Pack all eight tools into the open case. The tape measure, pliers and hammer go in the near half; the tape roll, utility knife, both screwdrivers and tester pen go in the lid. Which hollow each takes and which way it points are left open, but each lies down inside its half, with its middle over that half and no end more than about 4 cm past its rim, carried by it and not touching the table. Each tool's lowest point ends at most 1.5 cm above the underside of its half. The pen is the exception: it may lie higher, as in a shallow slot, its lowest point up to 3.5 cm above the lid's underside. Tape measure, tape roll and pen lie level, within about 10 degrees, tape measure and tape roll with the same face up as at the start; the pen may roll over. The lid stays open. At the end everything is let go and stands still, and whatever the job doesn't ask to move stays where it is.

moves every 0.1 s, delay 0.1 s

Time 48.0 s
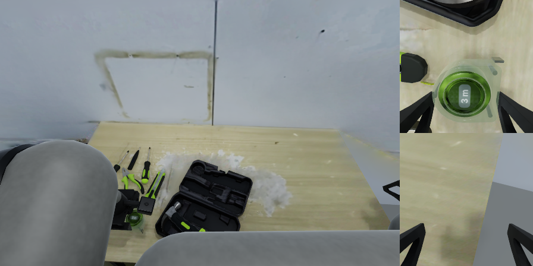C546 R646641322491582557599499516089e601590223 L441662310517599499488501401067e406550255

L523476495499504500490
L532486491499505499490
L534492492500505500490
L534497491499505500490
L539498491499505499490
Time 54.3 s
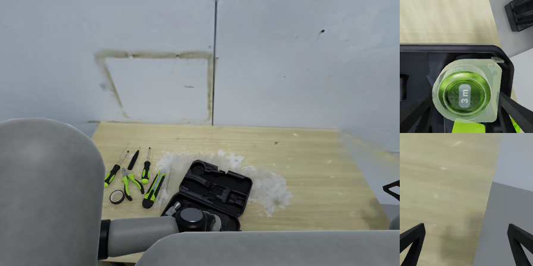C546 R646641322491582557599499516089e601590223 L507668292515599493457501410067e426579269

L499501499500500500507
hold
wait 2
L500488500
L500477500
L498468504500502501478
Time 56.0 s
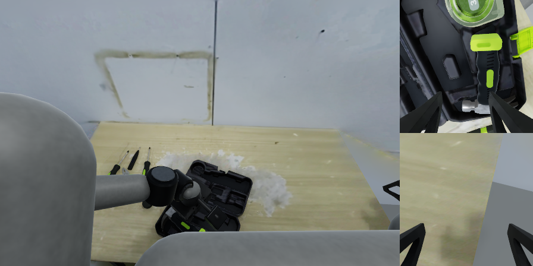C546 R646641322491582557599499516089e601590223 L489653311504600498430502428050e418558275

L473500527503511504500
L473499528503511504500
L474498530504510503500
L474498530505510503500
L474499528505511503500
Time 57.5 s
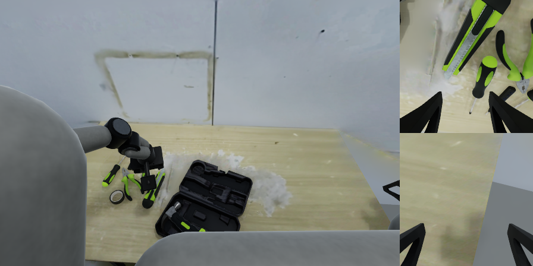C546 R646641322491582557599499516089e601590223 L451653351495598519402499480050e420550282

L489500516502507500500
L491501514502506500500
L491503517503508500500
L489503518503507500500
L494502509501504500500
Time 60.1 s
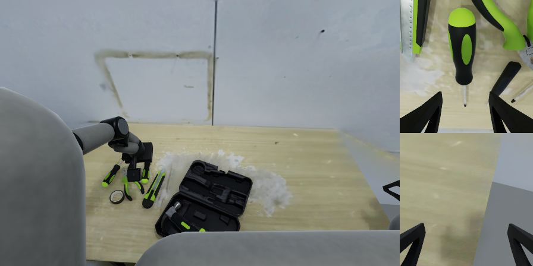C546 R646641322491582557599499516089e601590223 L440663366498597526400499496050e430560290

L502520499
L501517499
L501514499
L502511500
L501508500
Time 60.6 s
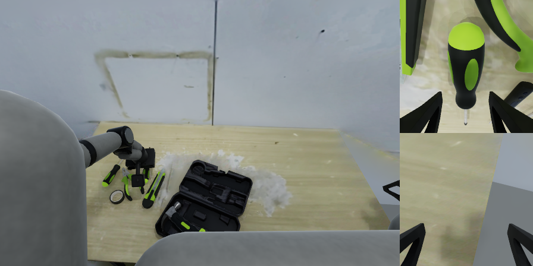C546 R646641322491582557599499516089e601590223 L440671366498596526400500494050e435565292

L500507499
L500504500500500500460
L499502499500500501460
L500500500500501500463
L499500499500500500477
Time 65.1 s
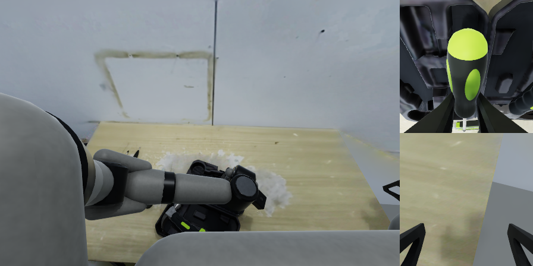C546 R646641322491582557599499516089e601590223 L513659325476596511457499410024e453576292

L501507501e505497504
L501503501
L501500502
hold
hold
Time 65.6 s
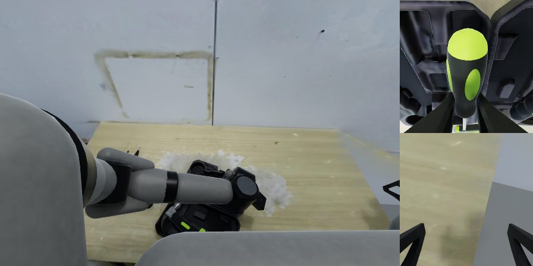C546 R646641322491582557599499516089e601590223 L514661325476597510458499409024e454576293

hold
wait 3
L499503500
L498506500
L498508499
L499506498
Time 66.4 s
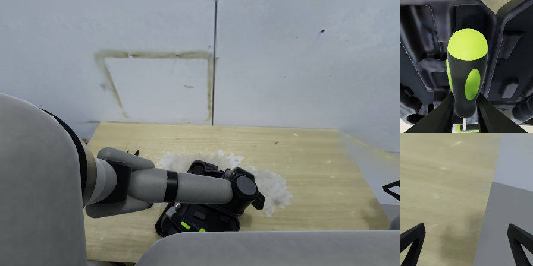C546 R646641322491582557599499516089e601590223 L513662326476596512458501409024e454576293

L500506497
L501507499
L501509498
L502505499
L502505499
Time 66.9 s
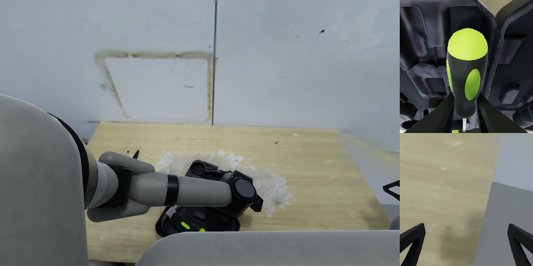C546 R646641322491582557599499516089e601590223 L512665325475596511458500409024e455578292

L502507500
L501507499
L502506499
L502505500
L502504500
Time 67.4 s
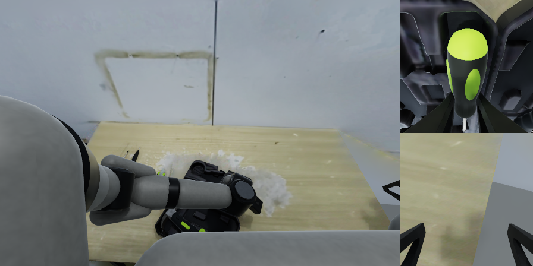C546 R646641322491582557599499516089e601590223 L512667325476596511458500409024e455579291

L502502500
hold
hold
hold
hold
hold
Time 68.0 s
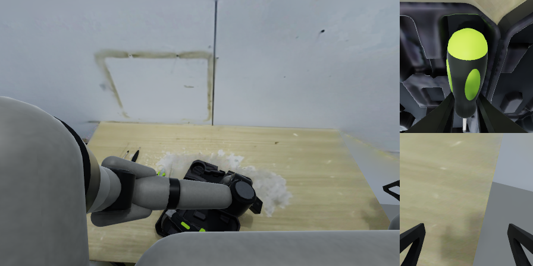C546 R646641322491582557599499516089e601590223 L512668325476596511458500409024e456580291

hold
hold
L500500500501500500514
L500500500501500500509
L500500500500500500508
hold
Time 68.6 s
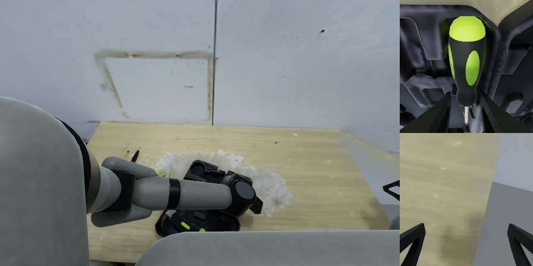C546 R646641322491582557599499516089e601590223 L513668325476596511458500409032e456580291

hold
hold
L500490499
L500479499
L497470501500503500530
L491468503499506500530
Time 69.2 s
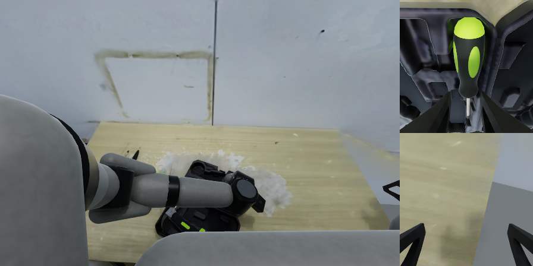C546 R646641322491582557599499516089e601590223 L514663325478597512457501410037e454577292

L480475504498511499518
L474481505497516499500
L466490508498518499500e462469494
L465494511498518498500
L465497512498517498500
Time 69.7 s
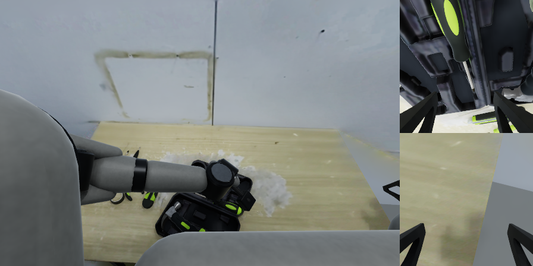C546 R646641322491582557599499516089e601590223 L505654327484598514435500424060e440565292

L466498511498517498500
L467499509497518498500
L467498510497517498500
L466499511497517499500
L464500511497517500500
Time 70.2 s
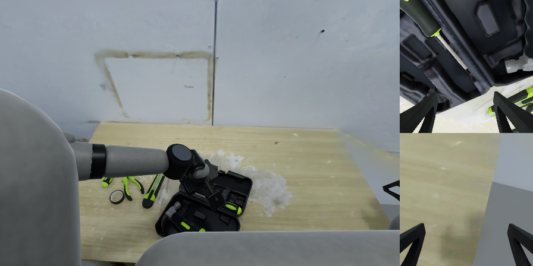C546 R646641322491582557599499516089e601590223 L491653331493599513413501451060e429553288

L466499511497517499500
L467498512498517499500
L466498513498518500500
L467498512498518500500
L468497512498518500500
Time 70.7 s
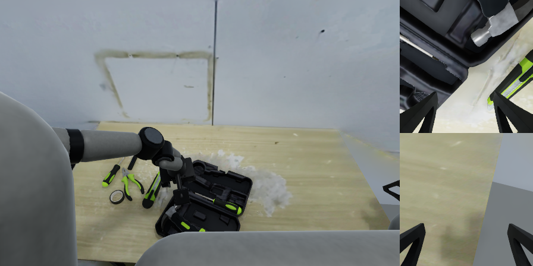C546 R646641322491582557599499516089e601590223 L476653336499600508402500482060e426547287

L469498511497518500500
L469499511497518500500
L472499511497519500500
L476501510497517500500
L479503509498514501500
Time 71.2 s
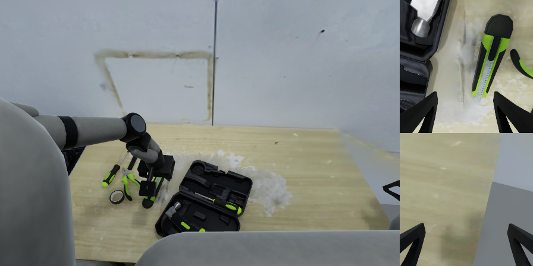C546 R646641322491582557599499516089e601590223 L460654341500600503401500514060e428545289

L485503506498512500500
L493502502498507500500
L496504502
L496508501
L494509501
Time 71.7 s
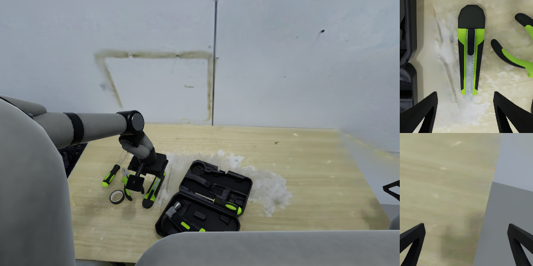C546 R646641322491582557599499516089e601590223 L454655344500600501404499528060e431547291

L495508500
L498505501
L499506502
L499507501
L500507500
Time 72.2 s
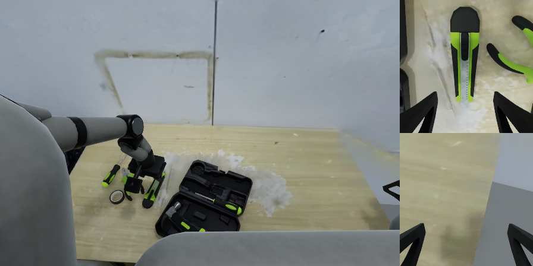C546 R646641322491582557599499516089e601590223 L452658344499600500404499528060e432549292

L501504501
L500501502
L500499502
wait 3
L501507502
L501515503
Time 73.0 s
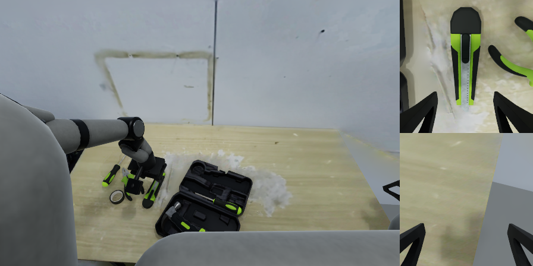C546 R646641322491582557599499516089e601590223 L452660344499600500404499528060e433551292

L502521502500501500500
L504523499
L504520499
L503517499
L502514500
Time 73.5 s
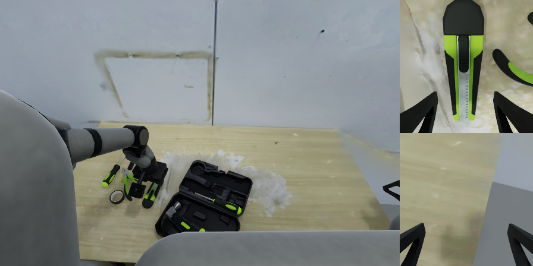C546 R646641322491582557599499516089e601590223 L452669345499600500404499529060e437557294

L501512500
L502509500
L501506499
L501503500500500500460
L500502500500500500460
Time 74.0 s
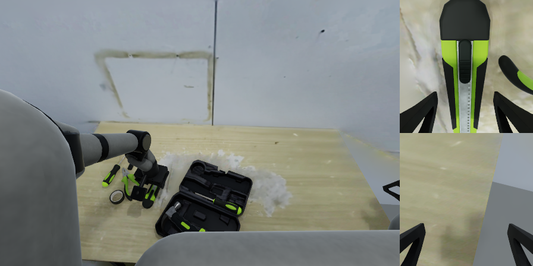C546 R646641322491582557599499516089e601590223 L452673345499600500404499529054e439560295

L500501500500500500460
L500501500500500500466
L500501500500500500466
L500501500500500500466
L500490499
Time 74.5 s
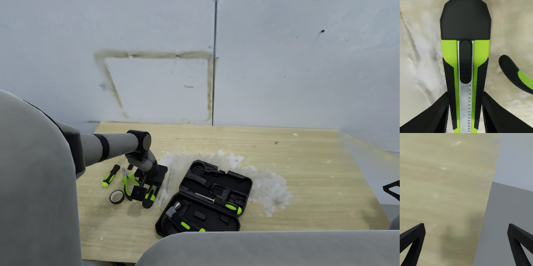C546 R646641322491582557599499516089e601590223 L452673345499600500404499529035e439560295

L500480499
L500469500
L496464503500498501490
L502466503500490501490
L508471501500483502490
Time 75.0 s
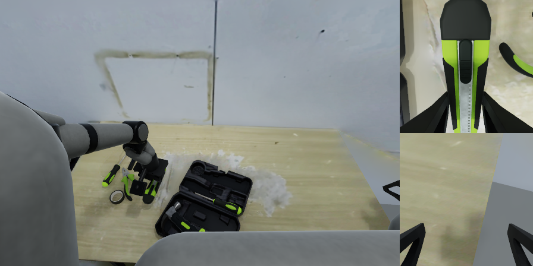C546 R646641322491582557599499516089e601590223 L455662345501600500403501525035e434553293

L517479500500481501490
L522484502500481501490
L525491501500481501490
L527495500500482501490
L528498498499482501490
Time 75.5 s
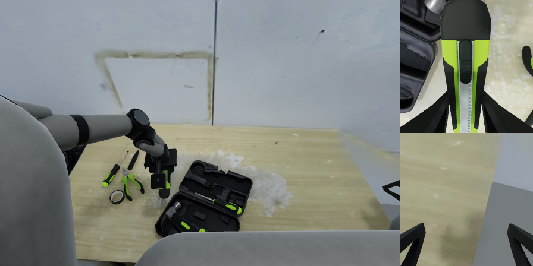C546 R646641322491582557599499516089e601590223 L466654346501600501400501492035e431548292

L528500498499481501490
L529500498499481500490
L532501495498482499490
L532501495498482500490
L532500496498482500490
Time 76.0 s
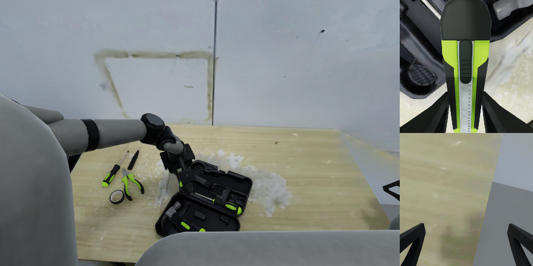C546 R646641322491582557599499516089e601590223 L479654347500600502409501458035e432551292

L533500495498482500490
L533500495498482500490
L534500496498482500490
L534500495498482499490
L535500495498482499490e514519504
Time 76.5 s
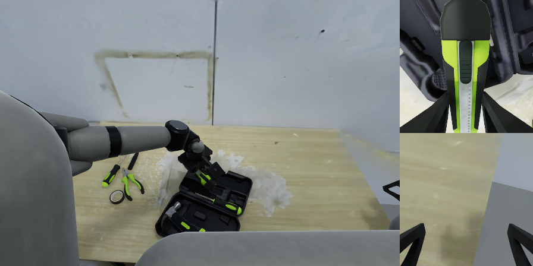C546 R646641322491582557599499516089e601590223 L493654348499600502429501430035e437557294

L534499496498482499490
L535500496499482499490
L536501495499483499490
L534502495498484499490
L529503496497486499490
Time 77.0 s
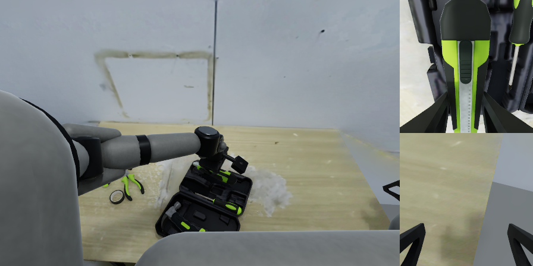C546 R646641322491582557599499516089e601590223 L509654348499600503456503410035e446565296

L520504496497488499490
L515507495498494499490
L511508495
L507509497
L505507499499499500490
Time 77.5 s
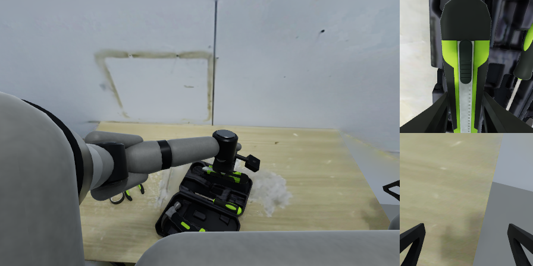C546 R646641322491582557599499516089e601590223 L517657346500600501468501405035e454571297

L506505500
L505504501
L502506501
L500506501
L501503500
